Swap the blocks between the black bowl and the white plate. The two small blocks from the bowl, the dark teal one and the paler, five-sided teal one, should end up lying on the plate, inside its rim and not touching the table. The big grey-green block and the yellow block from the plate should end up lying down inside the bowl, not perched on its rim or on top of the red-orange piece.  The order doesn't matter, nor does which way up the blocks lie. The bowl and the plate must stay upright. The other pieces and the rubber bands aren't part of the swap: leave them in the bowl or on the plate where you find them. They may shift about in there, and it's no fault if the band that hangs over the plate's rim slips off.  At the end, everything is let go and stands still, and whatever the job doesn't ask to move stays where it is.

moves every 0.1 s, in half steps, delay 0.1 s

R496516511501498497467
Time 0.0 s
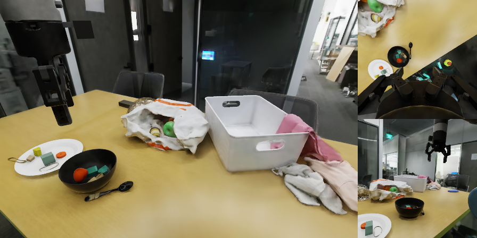C527 R445538328501600502545501411085

R493532523499494494467
R484568547500490491467
R476600568499488487490
R467630587500486485481
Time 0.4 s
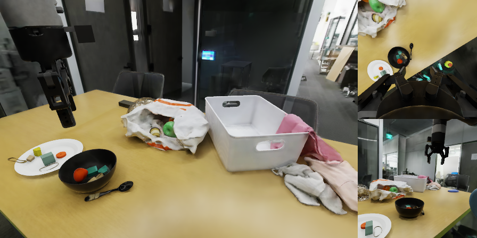C527 R445541330504600503547501412064

R462652600499484483494
R457664609501482482500
R454670613500480480500
R452672614500480480500
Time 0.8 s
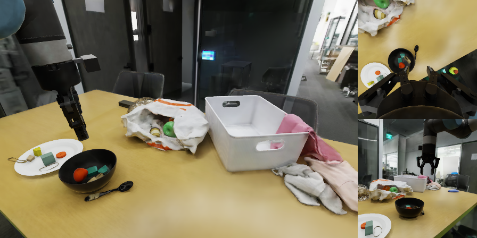C527 R441558342510599503552497415052

R452674614500482480500
R456660603499482483500
R459648593499484483500
R467620574499486487500
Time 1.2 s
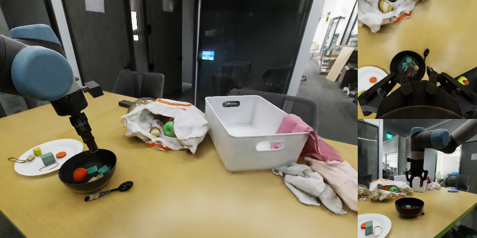C527 R436577356518598505558493419051

R473596556500490489500
R481564535499494492500
R489540518498496496500
R493524508
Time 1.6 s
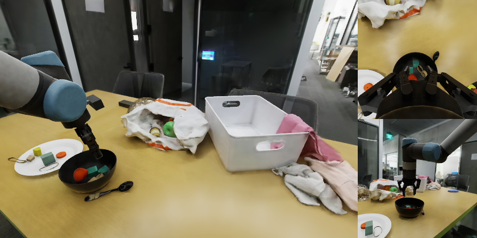C527 R433589364523597506562490422051

R496514502
R497508499
R497504499
hold
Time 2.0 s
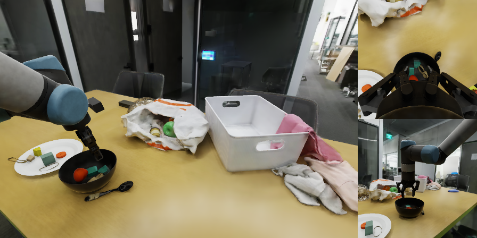C527 R432591365523597506562490422051

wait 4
R504518498
R506534499499498498500
R512560501
R516582502500498496500
R519584503
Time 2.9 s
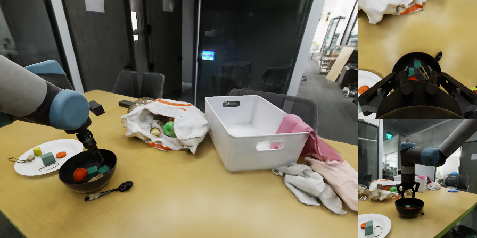C527 R433595365523597505563489423051

R519582503
R516566502
R514552502
R512538501
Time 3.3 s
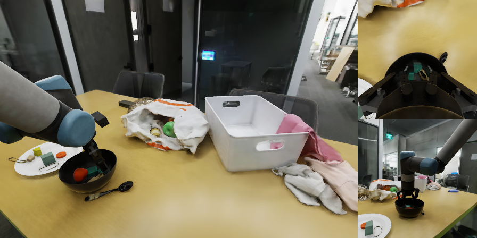C527 R434604365525597506563488423051

R509526500
R506516499
R504508500
R504502500500500500460
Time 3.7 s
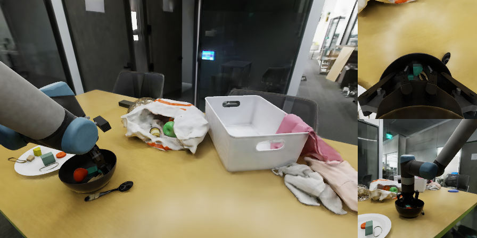C527 R435608366525597506563488423051

R502498499500500500460
R502498499500500500460
hold
R500498500500500500463
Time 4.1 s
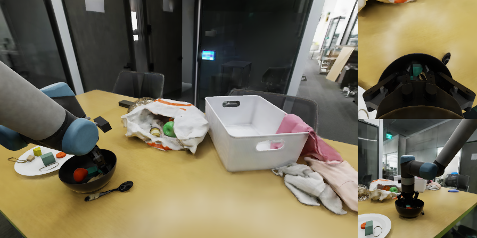C527 R435608366525597506563488423032

R500498500500500500473
R500498500500500500473
R496480500500500500473
R491462500
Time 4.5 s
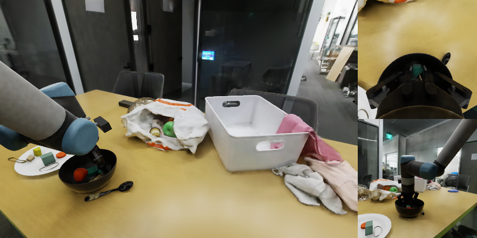C527 R435608365525597505563488423027

R472428502
R455398507501502502490
R419382521500506504490
R391374536500510509490
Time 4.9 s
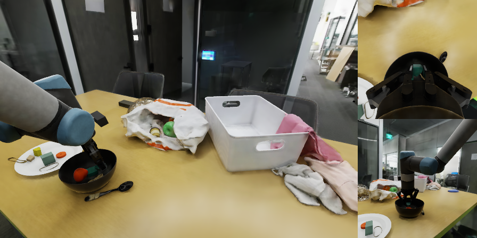C527 R433601365524597505563488423027

R360396554499514513490
R340420568498516516490
R326454581499518518490
R318482588498520521490
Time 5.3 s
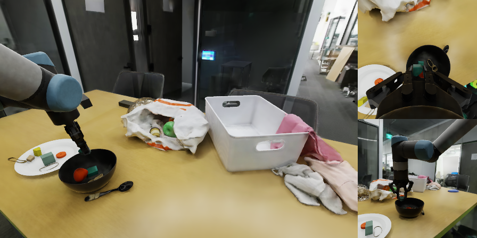C527 R418589371520598503559490420027

R314504594499522522490
R313518597497524523490
R315528596497522523490
R317534595497522523490
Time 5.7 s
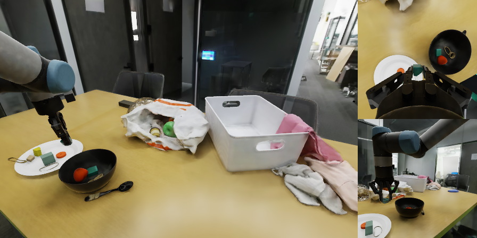C527 R397588382512599501553495415027

R334540585498520521490
R350544576497520519490
R384546559498516516490
R414546543499512512490
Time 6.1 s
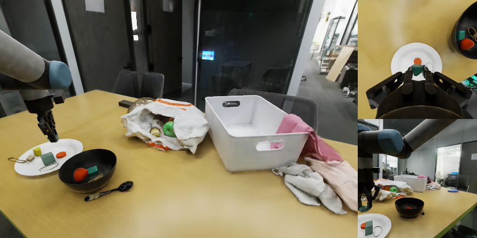C527 R378592392503600500545498411027

R444536527500508509490
R466526517500504504490
R480516509
R487508506
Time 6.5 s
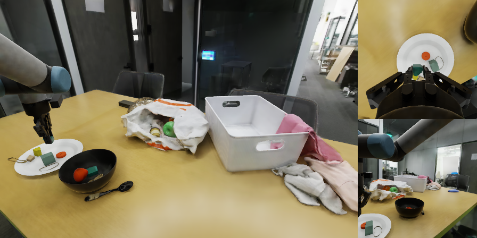C527 R370597396499600499541499409027

R491504504
R493502503
R495502502
R496500502
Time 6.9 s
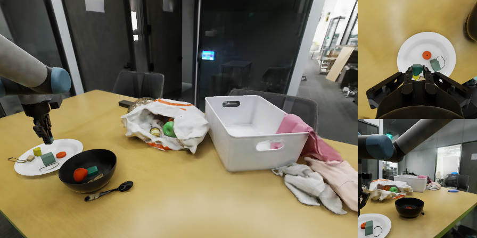C527 R369597396499600499541500409027

hold
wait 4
R498514501
R495528502
R492550501
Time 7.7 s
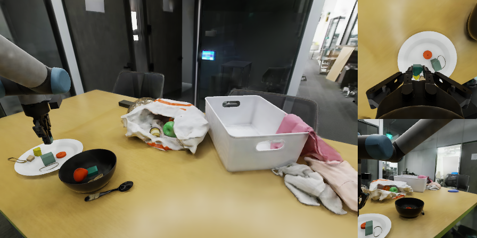C527 R368598397499600499541500409027

R492568501501502502490
R493568499
R495562498
R497548497
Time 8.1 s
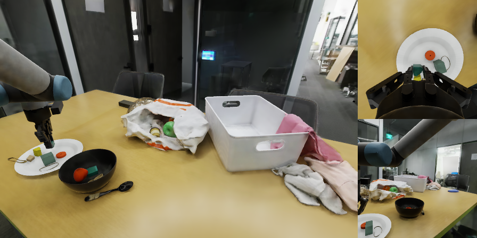C527 R368604397499600500541501409027

R498534496
R498522496498500501514
R500512496498500501513
R500508496497500499513
